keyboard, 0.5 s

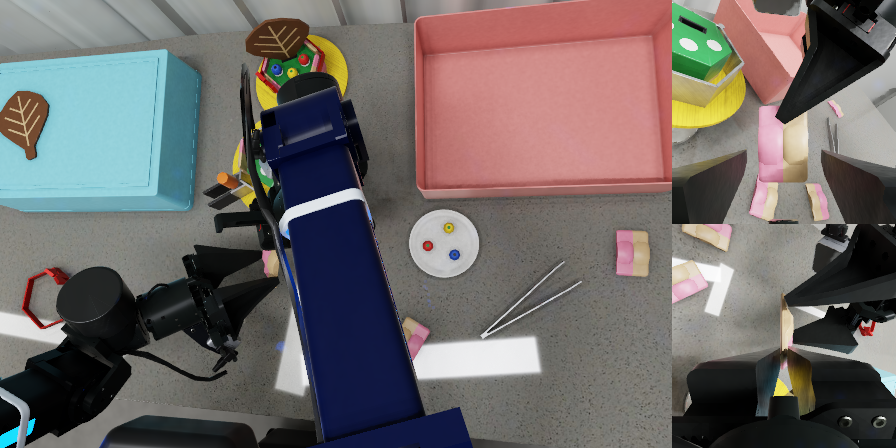R -191 553 55, -56 78 -29, -78 -61 -13, 6. L -215 567 26, 82 41 40, 57 -60 -56, 59. Camera 726, -20 97 14, 98 21 0

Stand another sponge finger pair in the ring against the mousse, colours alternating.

R> a1 r8 w10 i7 q3 j1 x6 L> a14 r2 s13 k6 q3
